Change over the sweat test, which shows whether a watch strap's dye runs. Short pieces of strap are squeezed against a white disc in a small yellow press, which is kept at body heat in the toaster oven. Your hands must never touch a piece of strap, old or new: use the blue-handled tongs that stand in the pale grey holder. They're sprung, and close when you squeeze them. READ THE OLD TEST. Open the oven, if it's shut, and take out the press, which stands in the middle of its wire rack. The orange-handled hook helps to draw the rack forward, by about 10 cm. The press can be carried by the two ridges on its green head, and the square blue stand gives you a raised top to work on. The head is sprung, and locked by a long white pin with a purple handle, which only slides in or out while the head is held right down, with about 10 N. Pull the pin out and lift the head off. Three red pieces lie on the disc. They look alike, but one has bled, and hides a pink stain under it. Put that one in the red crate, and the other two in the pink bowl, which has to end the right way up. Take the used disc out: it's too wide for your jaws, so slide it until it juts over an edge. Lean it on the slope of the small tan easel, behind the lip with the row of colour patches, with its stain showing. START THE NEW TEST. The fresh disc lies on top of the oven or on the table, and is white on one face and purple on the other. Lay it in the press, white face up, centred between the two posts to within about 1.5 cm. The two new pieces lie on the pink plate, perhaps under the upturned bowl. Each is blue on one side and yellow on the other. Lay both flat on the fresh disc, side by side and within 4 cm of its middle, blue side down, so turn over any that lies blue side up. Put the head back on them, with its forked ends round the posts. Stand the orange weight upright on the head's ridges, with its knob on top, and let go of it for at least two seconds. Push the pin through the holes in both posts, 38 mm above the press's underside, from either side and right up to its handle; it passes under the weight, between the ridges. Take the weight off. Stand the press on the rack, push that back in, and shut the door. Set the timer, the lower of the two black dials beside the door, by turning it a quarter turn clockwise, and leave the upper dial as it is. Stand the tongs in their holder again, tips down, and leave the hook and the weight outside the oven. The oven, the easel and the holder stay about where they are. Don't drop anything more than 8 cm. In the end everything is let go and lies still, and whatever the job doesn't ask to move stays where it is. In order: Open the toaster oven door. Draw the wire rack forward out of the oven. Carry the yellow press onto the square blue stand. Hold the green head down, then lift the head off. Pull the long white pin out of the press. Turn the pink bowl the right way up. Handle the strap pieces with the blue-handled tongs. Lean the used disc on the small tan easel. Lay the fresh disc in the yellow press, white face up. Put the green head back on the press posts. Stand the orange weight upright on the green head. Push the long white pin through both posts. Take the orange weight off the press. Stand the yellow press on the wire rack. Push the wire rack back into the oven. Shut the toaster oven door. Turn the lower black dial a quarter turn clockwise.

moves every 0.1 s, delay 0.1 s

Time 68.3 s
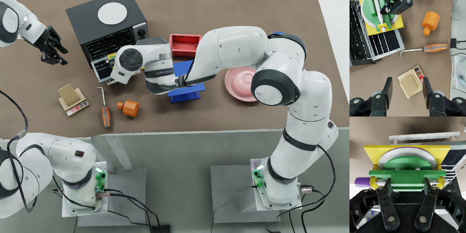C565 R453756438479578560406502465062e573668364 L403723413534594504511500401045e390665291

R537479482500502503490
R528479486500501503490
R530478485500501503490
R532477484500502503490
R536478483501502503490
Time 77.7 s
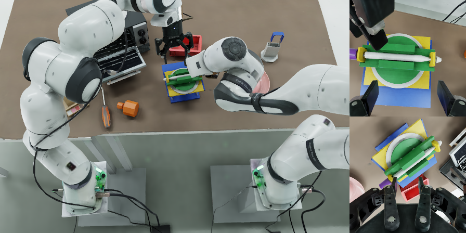C565 R520748417473589536415460535042e623657320 L505753427509588453403498477082e429666362

R517499499483517510500 L515524485499503498500
R516499499483517510500 L510523484
R515498500482518509500 L507515487
R513497501482519509500 L505508489
R512497501481519509500 L504502492
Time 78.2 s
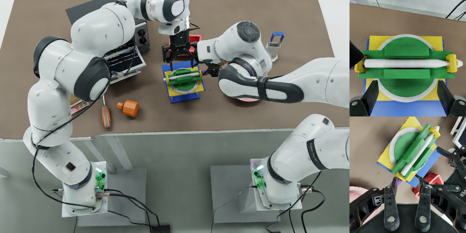C565 R526748420468592523431460560042e626657322 L508761424508587451402498480082e433668365

R511497501481519508500 L504499494
R511499501480519507500 L504499494
R510500502480519507500 L503499493
R509501504479519506500 L501498494
R509502506479519505500 L499497496
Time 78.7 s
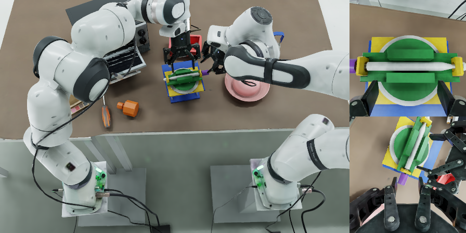C565 R532747421462592510450471582042e628657324 L510761423509587452402500480082e433668364

R505503505484514503500 L498498499
R503504506486513501500 L498499501
R502505505486513501500
R503505505485513501500
R505505507485513501500 L501502501
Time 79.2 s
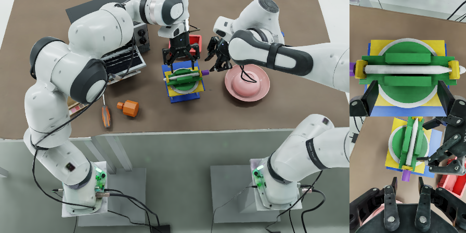C565 R534748422459591500465484592042e627656327 L509760422510587453402500480082e432667363

R506505508485514501500 L502501501
R507506508484514500500 L502501501
R505505506488510500500 L501501501
R502504504492507499500 L501501501
R500503503495504499500 L501501501
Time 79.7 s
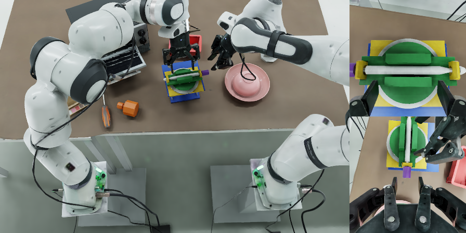C565 R536749424458590493476496597042e625656330 L509760422510587452402500480082e432667363

R499502501496503499500 L501501501
R499502500496503499500 L501501501
R499501500496503499500 L501501501
R499502501497502499500 L501501501
R499502502 L501501502
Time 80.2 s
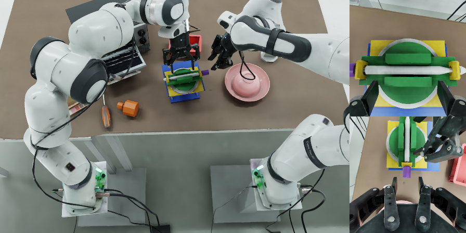C565 R536749424458590491479500598042e623655331 L509761422510587452402500480082e432667363

R499502501
hold
hold
L501499501
R501498499 L501499501
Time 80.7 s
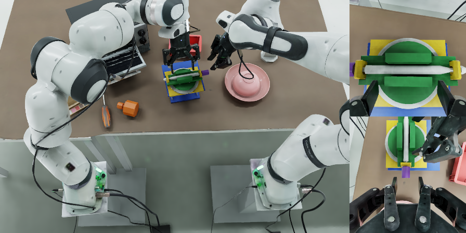C565 R536750425459591491480501598042e622655332 L509761422510587452402500480082e432667363

R501498499
hold
hold
hold
hold
R497510498 L499499499500500500460
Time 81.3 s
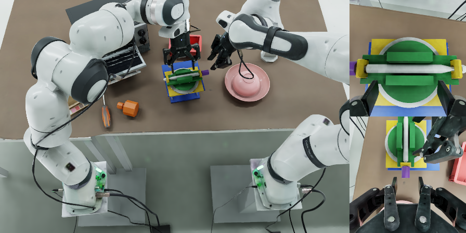C565 R536750425459591491480501598042e622655332 L509761423510587453402500480082e432667363

R493521497 L499499499500500500460
R489530497 L499499499500500500460
R486537498 L499499499500500500460
R484539499 L500499499500500500460
R484539500503498500500 L500499499500500500460
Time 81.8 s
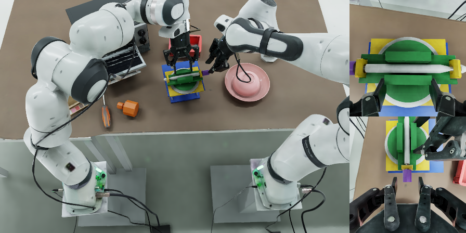C565 R533756423458590490481503598042e619655334 L509761423510587453402500480062e432667363

R489529501503498500500 L500499499500500500460
R493520502503498500500
R497512502503498500500 L499504499
R498507502503498501500 L499509499
R498506502503498501500 L499514499
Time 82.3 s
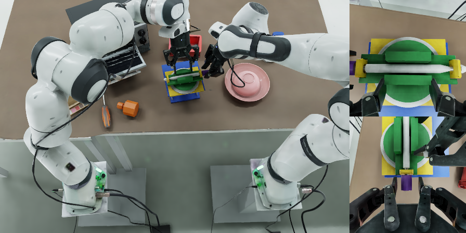C565 R531762423459591489481503598042e616654337 L509761423510587453402500480062e432667363

R498506502503498501500 L499519499
R499506501 L499524499
R499506500 L499528499
R500504500 L499532499
R501502501 L499534499
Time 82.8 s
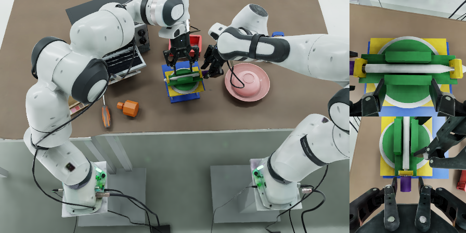C565 R530763423458590491479500598042e616654337 L509762423510587452402500480062e432667363

L499533499
L499529499
L499526499
L499523499
L499520499
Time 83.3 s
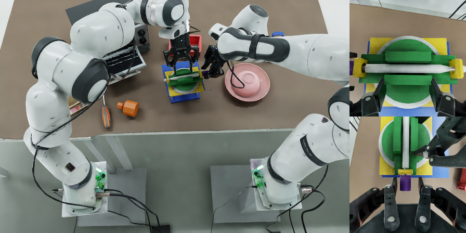C565 R530763424458590491479500598042e616654337 L509762423510587452402500480062e433667363

L499517499
L499515499
L499515499
L499515499
L499515499
L499515499
L499515499
L499515499
L499515499
L499515499
L499515499
L499515499
L499515499
L499515499
L499515499
L499515499
R501500499 L499515499
L499515499
L499515499
R501500499500501500460 L499515499
R501500499500501500460 L499515499
R501500499500501500460 L499515499
R501500499500501500476 L499515499
R501500499500501500480 L499515499
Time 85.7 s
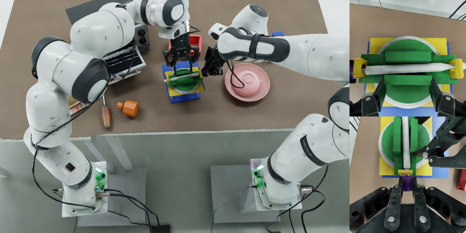C565 R530763424458590491479500598020e616654337 L509762423510587452402500480062e433667363

R501500499500501500480 L499515499
R501500499500501500480 L499515499
L499515499
L499515499
L499515499
L499515499
L499515499
L499515499
L499515499
L499515499
L499515499
L499515499
L499515499
L499515499
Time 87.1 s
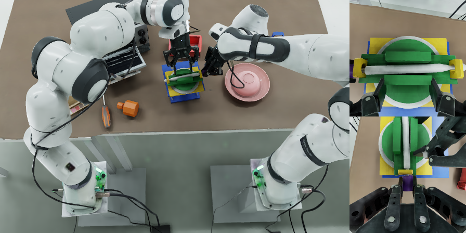C565 R531763423458590491480500598020e616654337 L509762423510587452402500480062e433667363

L499515499
L499515499
L499515499
L499515499
L499515499
R499501500500501500490 L499515499
R498501500500503500490 L499515499
R498501500500503500490 L499515499
L499515499
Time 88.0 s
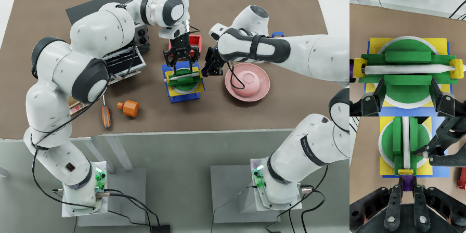C565 R531763423458590492482500598020e616654337 L509762423510587452402500480062e433667363

L499515499
L499515499
L499515499
L499515499
L499515499
L499515499
L499515499
L499515499
L499515499
L499515499
L499515499
R501501500 L499515499
R502502500 L499515499
R502502500 L499515499
R502502500 L499515499
